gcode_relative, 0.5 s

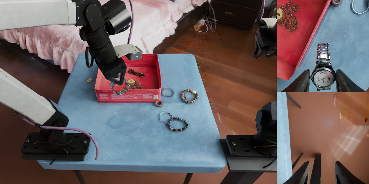R 243 -345 193, 32 0 -95, 0 -100 0, 32. L 158 129 160, 13 -23 -96, -87 -49 0, 32. Camera -314 47 557, 72 3 -70, 2 -100 -1

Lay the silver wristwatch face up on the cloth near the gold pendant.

T1 G91 G1 X0.0 Y0.0 Z0.0 A0.0 B0.0 C0.0 S32.6
T2 G91 G1 X70.3 Y126.0 Z-6.9 A0.4 B0.0 C36.1 S18.9
